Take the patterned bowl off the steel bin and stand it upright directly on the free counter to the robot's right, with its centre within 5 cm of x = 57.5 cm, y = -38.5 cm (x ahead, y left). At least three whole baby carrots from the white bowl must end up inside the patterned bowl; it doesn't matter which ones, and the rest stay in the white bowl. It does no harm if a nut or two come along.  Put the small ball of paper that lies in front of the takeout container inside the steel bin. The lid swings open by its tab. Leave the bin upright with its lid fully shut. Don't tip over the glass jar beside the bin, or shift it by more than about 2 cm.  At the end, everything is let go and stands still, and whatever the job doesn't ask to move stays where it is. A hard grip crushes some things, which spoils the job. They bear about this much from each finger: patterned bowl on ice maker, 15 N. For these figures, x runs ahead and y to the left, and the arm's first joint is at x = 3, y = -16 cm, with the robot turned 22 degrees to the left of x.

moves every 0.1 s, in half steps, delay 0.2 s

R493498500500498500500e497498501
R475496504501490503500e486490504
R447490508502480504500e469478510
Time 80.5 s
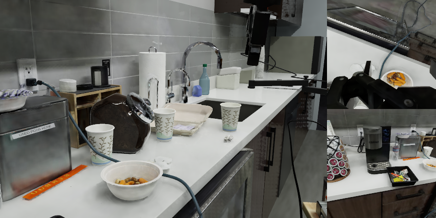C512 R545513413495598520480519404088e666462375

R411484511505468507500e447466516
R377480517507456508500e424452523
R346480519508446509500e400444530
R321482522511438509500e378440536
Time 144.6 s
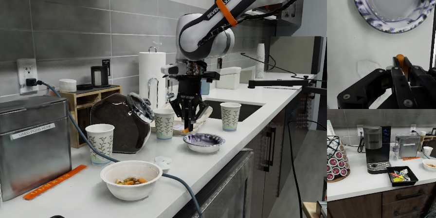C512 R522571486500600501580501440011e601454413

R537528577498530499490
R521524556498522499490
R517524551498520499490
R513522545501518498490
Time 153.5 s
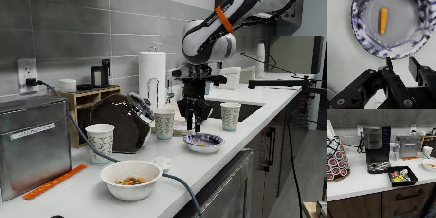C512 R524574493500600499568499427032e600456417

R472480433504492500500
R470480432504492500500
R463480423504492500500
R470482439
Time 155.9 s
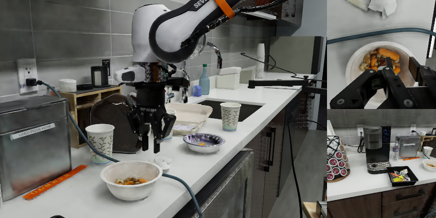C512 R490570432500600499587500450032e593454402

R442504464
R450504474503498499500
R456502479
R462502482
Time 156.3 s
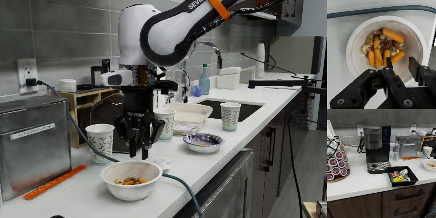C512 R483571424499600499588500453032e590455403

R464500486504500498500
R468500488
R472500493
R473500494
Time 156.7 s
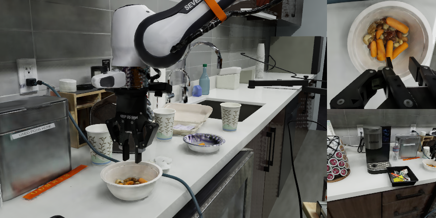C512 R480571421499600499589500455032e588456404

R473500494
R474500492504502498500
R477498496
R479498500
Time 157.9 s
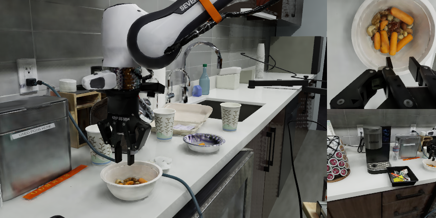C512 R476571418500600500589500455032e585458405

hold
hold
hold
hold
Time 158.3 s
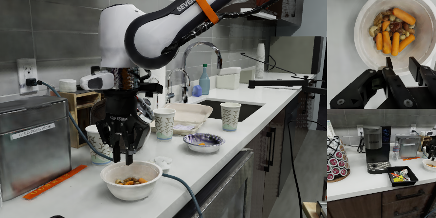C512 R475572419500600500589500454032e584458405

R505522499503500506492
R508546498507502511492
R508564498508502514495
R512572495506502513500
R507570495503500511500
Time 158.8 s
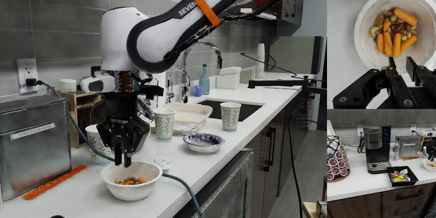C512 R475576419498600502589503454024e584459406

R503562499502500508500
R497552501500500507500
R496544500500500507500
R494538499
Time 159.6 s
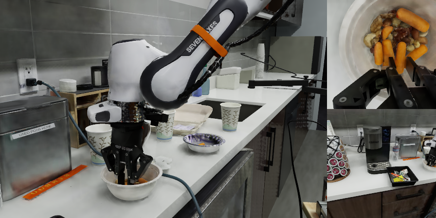C512 R476590419495600504588506454024e580462409

R498508496
R498508496
R498508496
R500508496501500503476
R505508496499500502476
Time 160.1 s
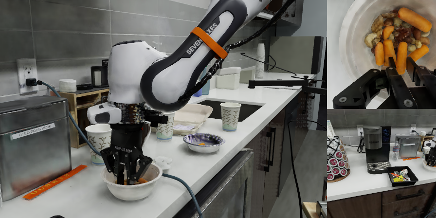C512 R475590419493600504588508454022e580462409

R505508496499500502480
R506508497500500500487
R506508497500500500487
R506508497500500500487
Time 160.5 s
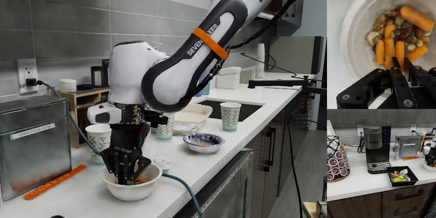C512 R475590419493600504588508454013e580462409

R506508497
R506508497
R506508497
R506508497
R507488495
R510470494
R513440494
R514408492
R518392492
R522386494
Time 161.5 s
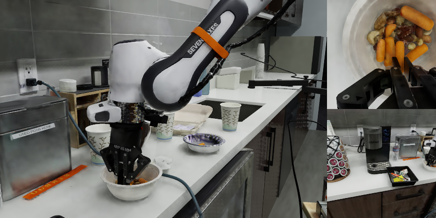C512 R474585419492600505588510453013e582460406

R523408497
R522430499
R520458498496496495490
R518474497496496495490
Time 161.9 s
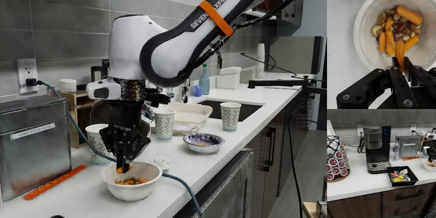C512 R475574418491599506587511452013e586457403

R515482497496496495490
R514484496495496497490
R514484496495496497490
R514484496495496497490
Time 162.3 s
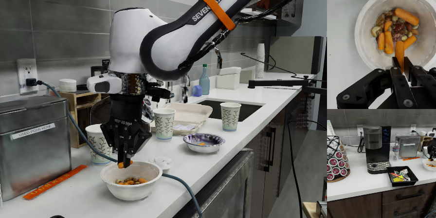C512 R476573418492599506587510452013e588456402

R513484498
R508486498
R505490499
R503496499
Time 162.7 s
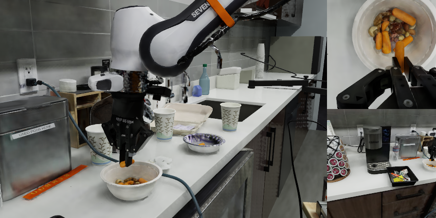C512 R477572418493600504588508453013e588455402

hold
hold
hold
hold
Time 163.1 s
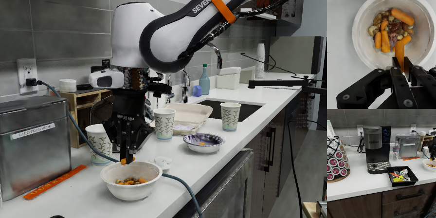C512 R477571418493600504588508454013e589455401

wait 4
R511498520500504500490
R525498540500506500490
R542494563500510500490
R553492577500512500490
R559488582500514500490
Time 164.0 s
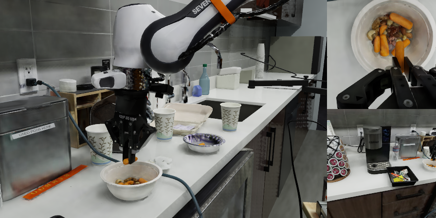C512 R481571424494600503587507450013e591454401

R543488557502510501490
R545488554502510501490
R547488555502510501490
R553488565500512500490
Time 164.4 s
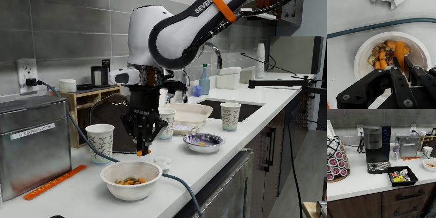C512 R488570434494600503583506445013e594453401

R542490555503510499490
R545490558501510498490
R547492559501510498490
R553492568500512500490
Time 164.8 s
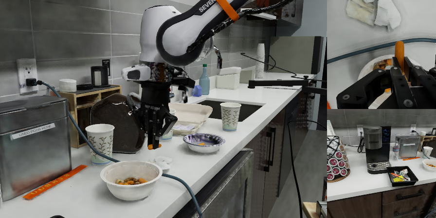C512 R493570443495600503580506440013e597452401

R543492553500510500490
R546494556499510497490
R547496559499512497490
R551498568499514497490
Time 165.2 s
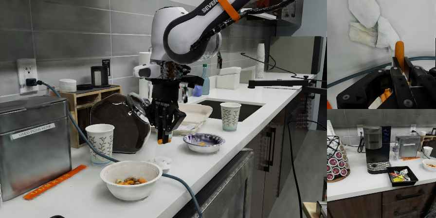C512 R501569454495600503576506435013e599452402

R541498554498512499490
R541500556498512499490
R543502557499512497490
R547504566498514496490
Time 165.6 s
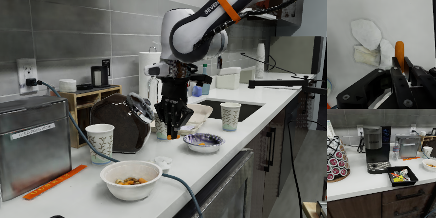C512 R507569463496600503572505430013e600452403

R536504553498512496490
R536508558498512496490
R535510564497514498490
R538514575497516498490
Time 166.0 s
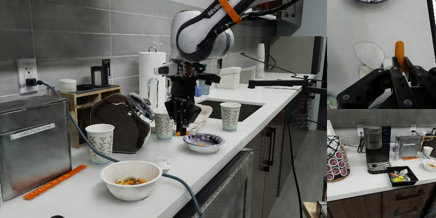C512 R514570472497600503566505425013e601452405

R526514563497512498490
R524520567497514498490
R522522570495514497490
R527526580495518497490
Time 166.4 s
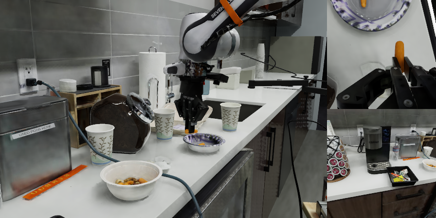C512 R521571481497600503560504420013e601452407

R519522567497514498490
R518524566498514496490
R514524559498514496490
R514524559498514496490
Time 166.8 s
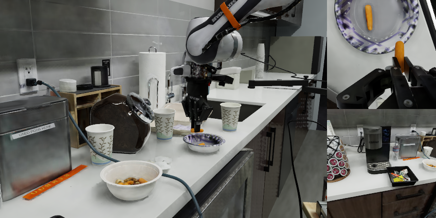C512 R527574492498600502553503415013e601454412

R515524555496514495490
R511522548496512495490
R505520540498510496490
R502518533498510496490
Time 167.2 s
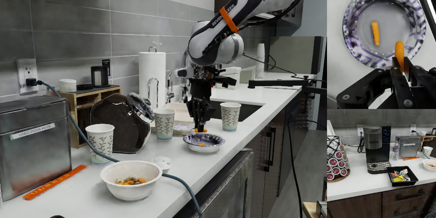C512 R530575498498600502549502413013e600455416

R500516528498510496490
R501514526498510496490
R501514526498508496490
R501514526498508496490
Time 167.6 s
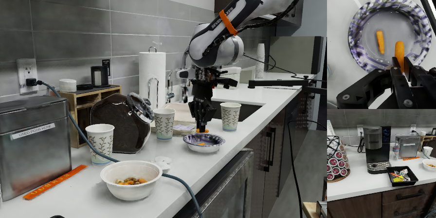C512 R531577501498600501547502412013e600457418

R501516526498508496490
R500514521498508496490
R496514514498506496490
R494512510498506496490
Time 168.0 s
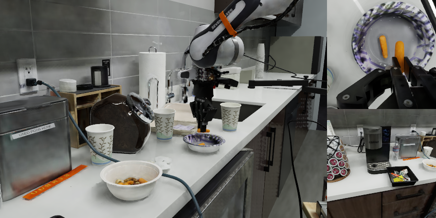C512 R533577504499600501545502411013e599457419

R493510508499506497490
R493510508499506497490
R493510508499504497490
R493510508
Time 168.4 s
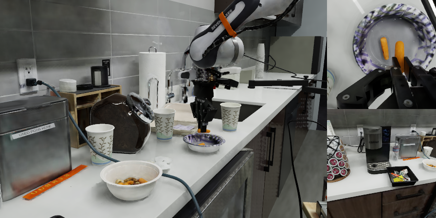C512 R533577504499600501544501410013e599458420

R494508506
R497504505
hold
hold
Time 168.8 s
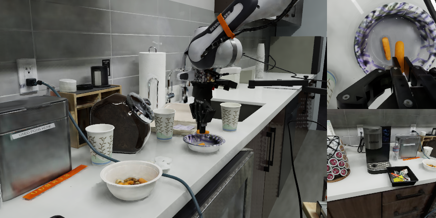C512 R532579505499600500543500410013e598459421

R504498500
R504498500
R504498498
R504498498
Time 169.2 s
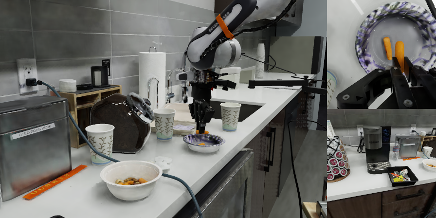C512 R532579505500600500543500410013e598459422

R502498497
R502498497
R502498497
R502498497
R502498497
R502498497
R502498497
R504498498
R504498498
R504498498
R502516497
R501532498
R500548500
R497560505
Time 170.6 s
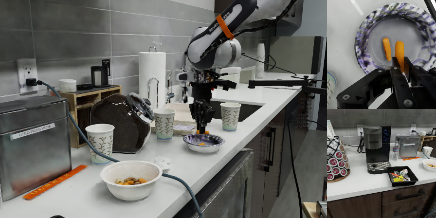C512 R533580504501600500543499410013e598459422

R491562511
R489562512
R487546515
R487530515
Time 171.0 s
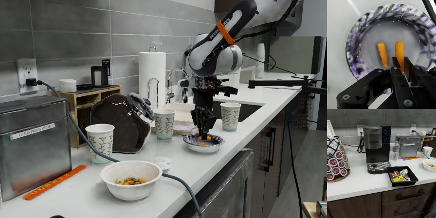C512 R534586503501600499543499410013e597460423

R487518515503502502519
R487512515503502502519
R487512515503500502519
R487512515502500504510
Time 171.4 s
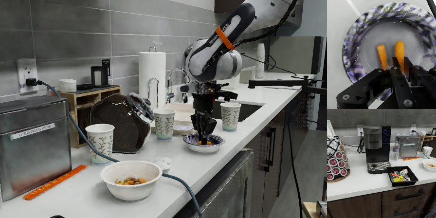C512 R534588503502600499543499410022e596461424

R488512514
R491510511
R493508508
R494504506
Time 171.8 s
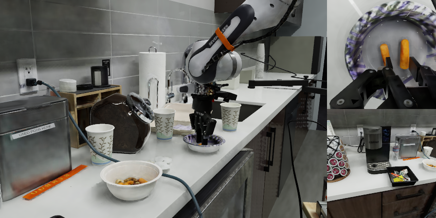C512 R533589504500600500543500410032e596461425

R498500503
hold
hold
hold
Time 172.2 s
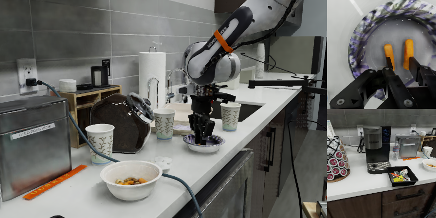C512 R532590505500600501543500410032e595462426

R502480497
R502462497
R502442497
R505424491
R508428486
